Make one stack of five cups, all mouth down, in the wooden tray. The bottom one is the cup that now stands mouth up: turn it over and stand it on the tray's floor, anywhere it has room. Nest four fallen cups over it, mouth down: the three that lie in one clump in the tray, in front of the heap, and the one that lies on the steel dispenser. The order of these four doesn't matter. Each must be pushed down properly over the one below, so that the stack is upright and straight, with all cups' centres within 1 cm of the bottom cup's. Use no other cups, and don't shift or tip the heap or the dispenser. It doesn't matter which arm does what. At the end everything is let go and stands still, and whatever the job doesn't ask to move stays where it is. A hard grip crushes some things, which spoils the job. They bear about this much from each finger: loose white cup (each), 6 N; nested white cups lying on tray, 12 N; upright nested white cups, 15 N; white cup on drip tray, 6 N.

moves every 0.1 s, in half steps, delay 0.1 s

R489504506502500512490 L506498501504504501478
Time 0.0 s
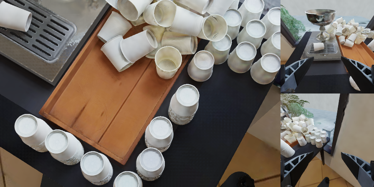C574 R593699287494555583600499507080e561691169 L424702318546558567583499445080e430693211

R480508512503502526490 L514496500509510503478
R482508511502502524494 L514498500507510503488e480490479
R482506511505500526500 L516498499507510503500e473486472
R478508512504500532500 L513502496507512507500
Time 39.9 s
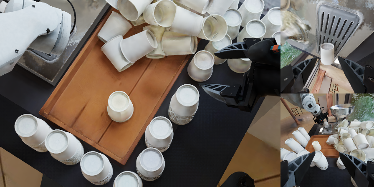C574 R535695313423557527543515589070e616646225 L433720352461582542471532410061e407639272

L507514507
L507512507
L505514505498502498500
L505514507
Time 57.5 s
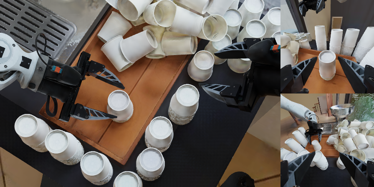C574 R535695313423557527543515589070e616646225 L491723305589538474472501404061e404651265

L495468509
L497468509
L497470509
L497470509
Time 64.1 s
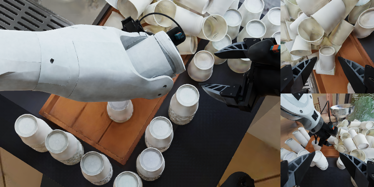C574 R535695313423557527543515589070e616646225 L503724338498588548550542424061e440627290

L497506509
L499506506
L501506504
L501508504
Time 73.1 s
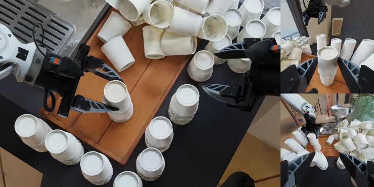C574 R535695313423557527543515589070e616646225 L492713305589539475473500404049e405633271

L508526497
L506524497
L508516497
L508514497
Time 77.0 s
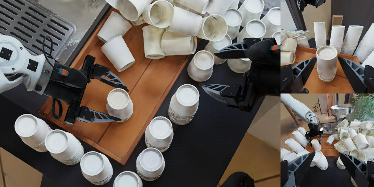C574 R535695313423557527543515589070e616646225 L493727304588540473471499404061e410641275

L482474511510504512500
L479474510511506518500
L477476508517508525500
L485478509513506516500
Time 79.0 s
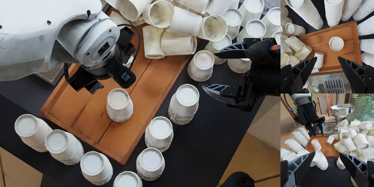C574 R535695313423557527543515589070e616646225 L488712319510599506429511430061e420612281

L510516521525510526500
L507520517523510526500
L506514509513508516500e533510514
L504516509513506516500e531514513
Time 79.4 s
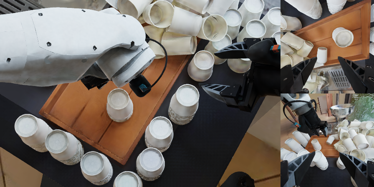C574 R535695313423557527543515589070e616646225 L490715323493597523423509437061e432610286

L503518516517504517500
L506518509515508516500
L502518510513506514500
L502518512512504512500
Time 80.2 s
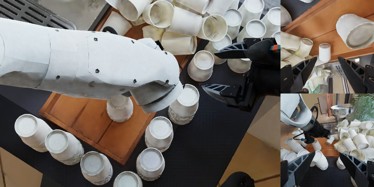C574 R535695313423557527543515589070e616646225 L491720329478588541418505444061e446613290

L501512504
L499510506
L501510506
L501510506
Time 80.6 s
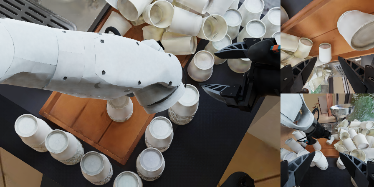C574 R535695313423557527543515589070e616646225 L491722330476588542417504444061e448615290

L501510506
L501510506
L503510504
L503510504
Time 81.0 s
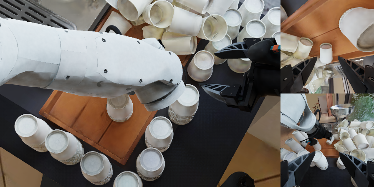C574 R535695313423557527543515589070e616646225 L492723331476588542417504444061e449616290

L501510504
L501508506
L501508506
L501510506
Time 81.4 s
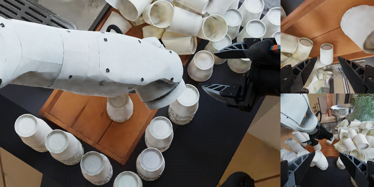C574 R535695313423557527543515589070e616646225 L492725332476588542417504444061e449617290

L501510504
L500506502
hold
hold
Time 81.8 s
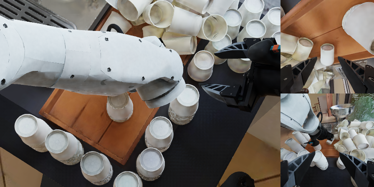C574 R535695313423557527543515589070e616646225 L492726333476588542417504444061e450618291

hold
L500512502
L499520504
L495522505502500502500
L496514503
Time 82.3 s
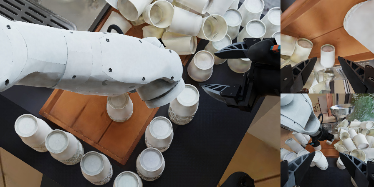C574 R535695313423557527543515589070e616646225 L492728334476588542417504444061e450620291

L496512503
L497512507
L495514507
L497514505
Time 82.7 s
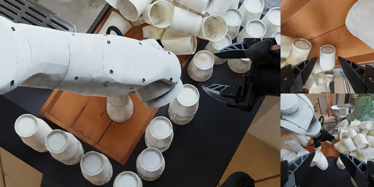C574 R535695313423557527543515589070e616646225 L491731335476587543417505444061e451622291

L497512505
L498512502
L496510503
L496510503
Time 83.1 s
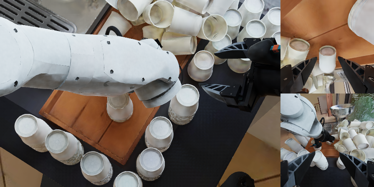C574 R535695313423557527543515589070e616646225 L491733336476587543417505444061e451623291

L499508504
L498508502
L498508502
L496508503
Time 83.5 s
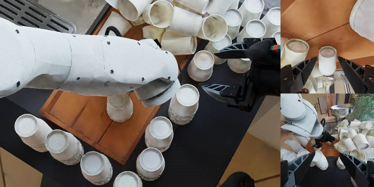C574 R535695313423557527543515589070e616646225 L490735336476587543417505444061e451625291

L497508505
L497508505
L499508504
L498508502
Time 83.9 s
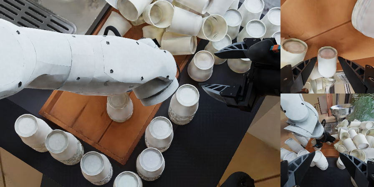C574 R535695313423557527543515589070e616646225 L490736337476587543417505444061e451626291

L498508502
L498506500
hold
hold
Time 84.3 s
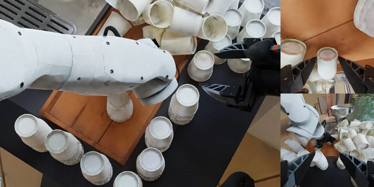C574 R535695313423557527543515589070e616646225 L489737337476587543417504444061e452626291

hold
L500500500500502500495
L500500500500502500495
L500500500500500500495
L500500500500500500495
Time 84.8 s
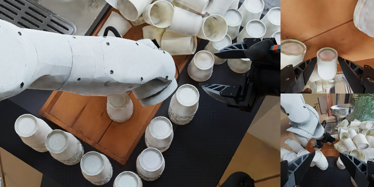C574 R535695313423557527543515589070e616646225 L490737337476587543417504445057e452626291

L500500500500500500495
L500500500500500500495
L500500500500500500495
L500500500500500500495
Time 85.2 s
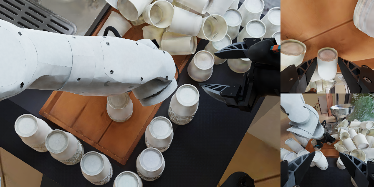C574 R535695313423557527543515589070e616646225 L490737337476587543417504445050e452626291

L500500500500500500495
L500500500500500500495
L500500500500500500495
L508490497497498494508
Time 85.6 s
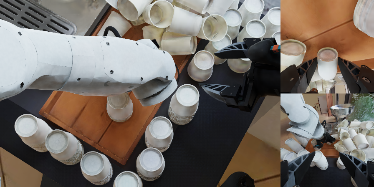C574 R535695313423557527543515589070e616646225 L490737337476587543417504445049e451626291

L515482493492498489500
L513478496491496485500
L505476493488494480500
L500476486481494475500
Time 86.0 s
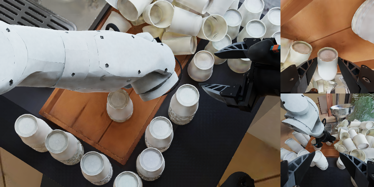C574 R535695313423557527543515589070e616646225 L493735335483591537418508444049e448625291

L495480493487494482500
L495478495488494480500
L498476488481494473500
L491480497489494482500
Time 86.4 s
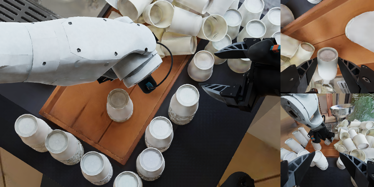C574 R535695313423557527543515589070e616646225 L494731332497597526421513440049e438623289

L494480499489494482500
L496476489479494473500e439512478
L490480500489494482500e452510484
L491484497487494482500
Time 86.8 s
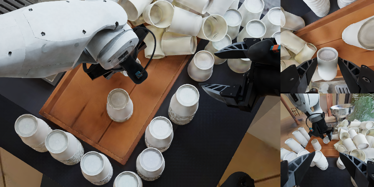C574 R535695313423557527543515589070e616646225 L493727331511598515425518437049e427623286

L498480486479494473500
L487474496479490471500
L489474494477492472500
L491484497487494484500
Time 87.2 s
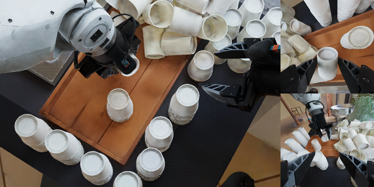C574 R535695313423557527543515589070e616646225 L494722328529596501430522432049e420624283

L490484500487494484500
L494478489479496475500
L488486500487494484500e475520486
L489486498487494486500e479522487
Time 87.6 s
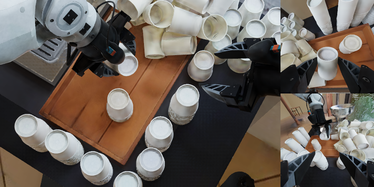C574 R535695313423557527543515589070e616646225 L493718326542590491435523428049e416626280

L496478487480494477500
L489484496485494482500
L489486496485494486500
L492478489480494481500
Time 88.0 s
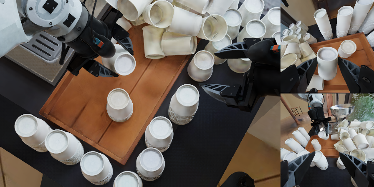C574 R535695313423557527543515589070e616646225 L494714324553583482439522424049e413629279

L489482494483494485500
L489484494483494487500
L492478489481494483500
L490480492483494483500
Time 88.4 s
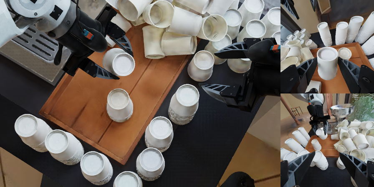C574 R535695313423557527543515589070e616646225 L494710321563573472443518420049e412631278

L490484488483494485500
L491484481481494487500
L490484479481492487500
L492490489488494492500
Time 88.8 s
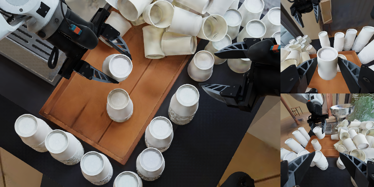C574 R535695313423557527543515589070e616646225 L494705317571561466448513416049e411633277

L492498487491496494500
L495498483488496492500e488518488
L493502481488494492500
L495502483488494492500
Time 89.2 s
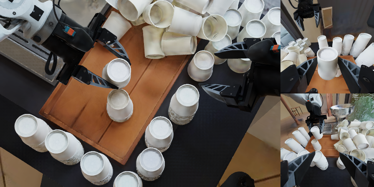C574 R535695313423557527543515589070e616646225 L493704314575554463450509414049e409635275

L493502485491496494500
L494502487491496495500
L492500491495498497500
L494502491495498497500
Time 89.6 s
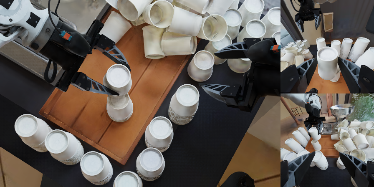C574 R535695313423557527543515589070e616646225 L494705310578548461452506412049e408637274

L495504493495496497500
L492506491495496497500
L493506493495496497500
L495506493
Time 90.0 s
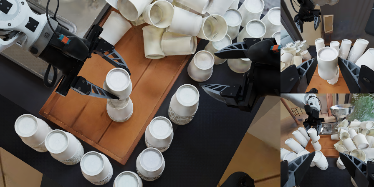C574 R535695313423557527543515589070e616646225 L494705309580545460454505412049e407638273

L495506493496498499500
L495504493496498499500
L493506493496498499500
L495506493495496497500
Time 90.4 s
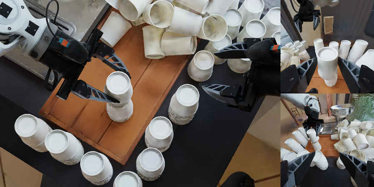C574 R535695313423557527543515589070e616646225 L494706307581543460454503411049e407639273

L493506493495496497500
L493506493496496499500
L493506493496498499500
L494506491493498497500
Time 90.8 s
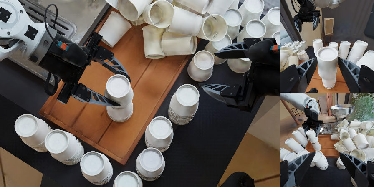C574 R535695313423557527543515589070e616646225 L494707305582540460455501411049e407640272

L493506495
L494504499
L496500501
hold
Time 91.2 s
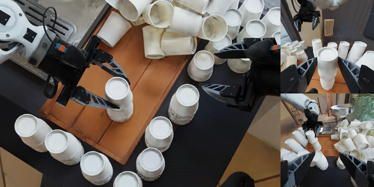C574 R535695313423557527543515589070e616646225 L493707304583538459456500410049e407641272

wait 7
L500512500502500502500
L502524502504500501500
L502520500
L506522497
L508524497
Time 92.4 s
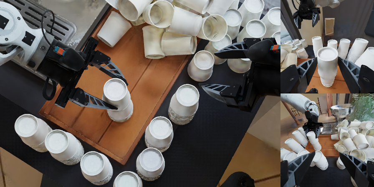C574 R535695313423557527543515589070e616646225 L493710305583540461457501410049e407642272

L506528497
L506526499
L508516497
L508514497
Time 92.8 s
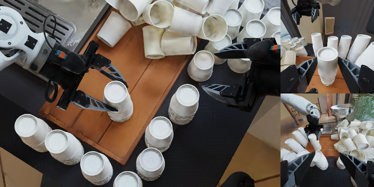C574 R535695313423557527543515589070e616646225 L492715305583540461457501410049e408644272

L508516499
L508518497
L508516497
L506516499
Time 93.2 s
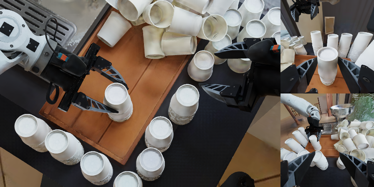C574 R535695313423557527543515589070e616646225 L493718305583540461457501410049e410645273

L506514499
L508512497
L508510497
L508510497
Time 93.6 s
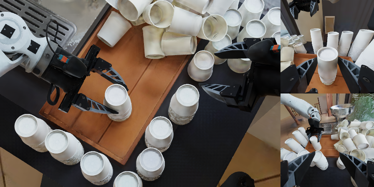C574 R535695313423557527543515589070e616646225 L492720305583540461457501410049e411646273

L508510497
L508510497
L508510499
L508510499
